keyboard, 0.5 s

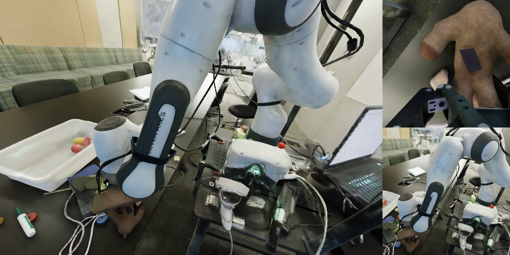R -159 532 283, 0 100 0, -93 0 -37, 44. Camera 563, 8 52 85, 99 -15 0

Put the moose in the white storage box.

> a12 r94 w4 i2 q6 j3 x40
